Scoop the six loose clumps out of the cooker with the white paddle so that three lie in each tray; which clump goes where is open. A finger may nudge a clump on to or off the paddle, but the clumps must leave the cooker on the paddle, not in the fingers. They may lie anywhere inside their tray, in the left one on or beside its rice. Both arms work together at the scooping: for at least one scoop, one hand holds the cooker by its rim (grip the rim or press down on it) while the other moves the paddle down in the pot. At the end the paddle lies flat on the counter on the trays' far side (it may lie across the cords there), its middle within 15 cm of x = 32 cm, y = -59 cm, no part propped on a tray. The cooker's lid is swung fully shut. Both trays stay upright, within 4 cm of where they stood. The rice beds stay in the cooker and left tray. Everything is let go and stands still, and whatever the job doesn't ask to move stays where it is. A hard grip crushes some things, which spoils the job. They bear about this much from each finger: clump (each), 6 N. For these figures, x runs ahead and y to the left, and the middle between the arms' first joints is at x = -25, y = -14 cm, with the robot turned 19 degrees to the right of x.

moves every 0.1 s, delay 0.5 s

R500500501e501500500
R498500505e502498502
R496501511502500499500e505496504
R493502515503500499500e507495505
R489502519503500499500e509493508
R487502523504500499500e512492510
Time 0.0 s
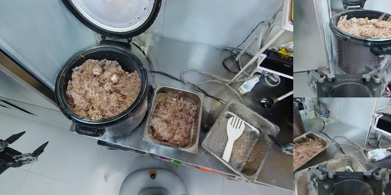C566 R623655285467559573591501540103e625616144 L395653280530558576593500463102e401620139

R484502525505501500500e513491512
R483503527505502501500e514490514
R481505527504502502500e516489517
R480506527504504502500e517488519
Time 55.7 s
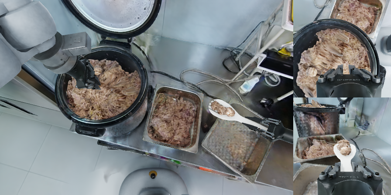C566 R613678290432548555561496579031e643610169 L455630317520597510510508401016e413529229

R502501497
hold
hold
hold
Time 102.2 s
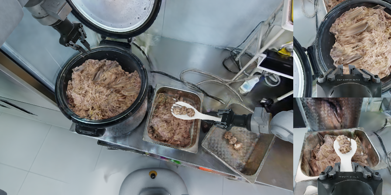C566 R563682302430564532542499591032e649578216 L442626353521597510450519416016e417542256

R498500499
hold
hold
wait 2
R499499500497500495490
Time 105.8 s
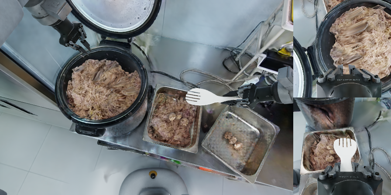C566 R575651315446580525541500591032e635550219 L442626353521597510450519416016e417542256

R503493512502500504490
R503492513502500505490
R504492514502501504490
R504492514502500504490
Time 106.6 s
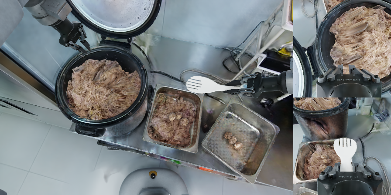C566 R577645325437572529542500591032e638555222 L442626353521597510450519416016e417542256

R503494508
R503496508501501502490
R502495508501501503490
R502496507
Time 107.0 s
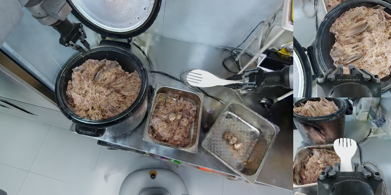C566 R578642330432567531541500591032e639558225 L442626353521597510450519416016e417542256

R503497507501500502490
R502496507
R502497506501500501490
R502496505501500501490
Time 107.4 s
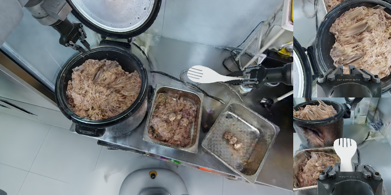C566 R578641332430564532541500591032e639559226 L442626353521597510450519416016e417542256

R502497505501500502490
R502497506
R502497505501501501490
R501496505501500502490
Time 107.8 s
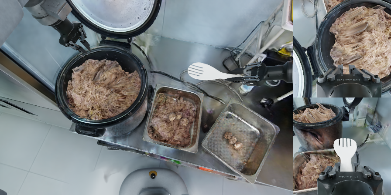C566 R578640335429563532541500591032e639560228 L442626353521597510450519416016e417542256

R501496506
R503497506501501501490
R502497505
R501496505501500501490
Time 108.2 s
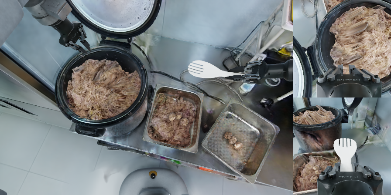C566 R579639336428561533541500591032e639560229 L442626353521597510450519416016e417542256

R501497504
R502499502
hold
hold
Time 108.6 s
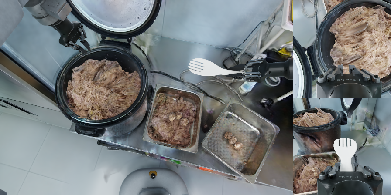C566 R579637338426559534542500591032e639561230 L442626353521597510450519416016e417542256

hold
hold
hold
hold
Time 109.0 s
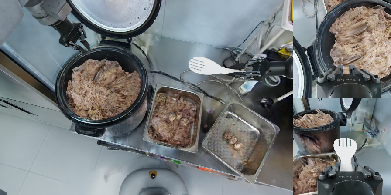C566 R579637339426558534541500591032e638561232 L442626353521597510450519416016e417542256

hold
R500502504500501501490e499500503
R502508516500504501490e494498513
R505519531499508500490e488495526
R507530544498511499490e481496539
R507541554498514499490e475500550
R505550561499515498490e469508559
R501562563499515497490e464518564
R495571563499515498490e460529566
R488577557500515498490e457540563
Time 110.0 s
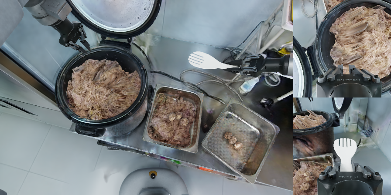C566 R580643351429557541551501586032e633561241 L442626353521597510450519416016e417542256

R482580549501514498490e456547555
R475579538500512499490e457552546
R473574527500510500490e460552536
R474563518501509501490e466546526
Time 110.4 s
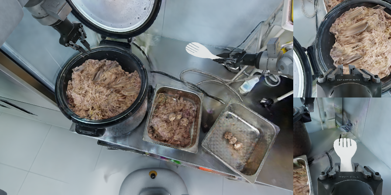C566 R580665378441557557570501571032e619567264 L442626353521597510450519416016e417542256

R479550509500507500490e474537517
R487531503499503500490e484522509
R495510502e494509503
R502501502
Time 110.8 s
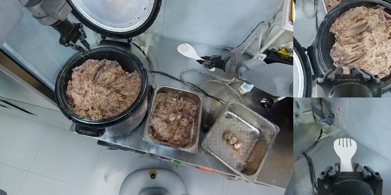C566 R571695396454556569583500556032e603584283 L442626353521597510450519416016e417542256

R502500501
hold
hold
hold
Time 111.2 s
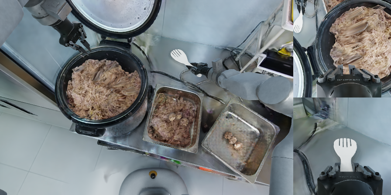C566 R564708399458556571586500551032e594596288 L442626353521597510450519416016e417542256

hold
R501502500
R501504500501501500490
R501505500
R500505499
R500504500
R500503501501500501490
R499504501
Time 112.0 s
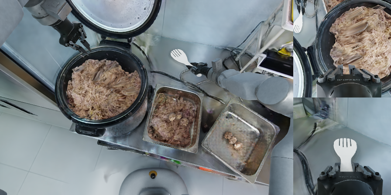C566 R565709399458556572586500550032e594597289 L442626353521597510450519416016e417542256

R500504500
R500503500501500500490
R500504501
R500506500
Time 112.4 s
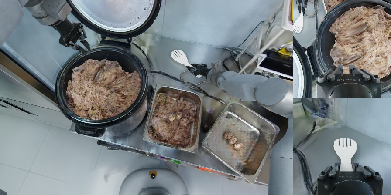C566 R565711399458555572586500550032e594598289 L442626353521597510450519416016e417542256

R499504500501500501490
R498503501
R499504500
R500504500
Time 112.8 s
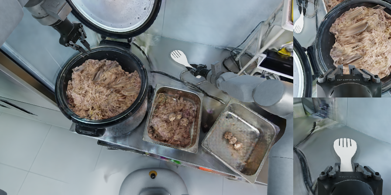C566 R565713399458554573586500550032e594600289 L442626353521597510450519416016e417542256

R500503501501500501490
R499504500
R500505500
R500506499501500500490
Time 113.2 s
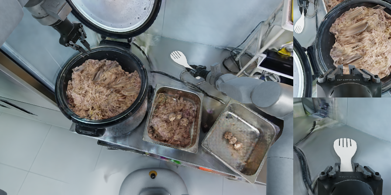C566 R565714399458554573586500550032e594603289 L442626353521597510450519416016e417542256

R500505499
R500506499
R499506499
R499507499500500501490
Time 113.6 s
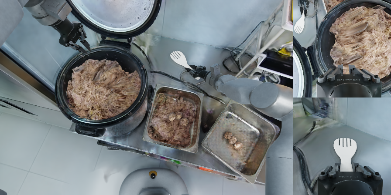C566 R565716399457552574586500550032e594605289 L442626353521597510450519416016e417542256

R500500500500500500490
R500500500
hold
hold
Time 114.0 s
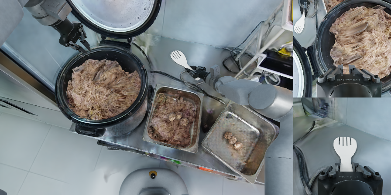C566 R565717399457551574586499550032e594607289 L442626353521597510450519416016e417542256

hold
R499501500500500500518
R499501500500500501518
R500501500500500501515
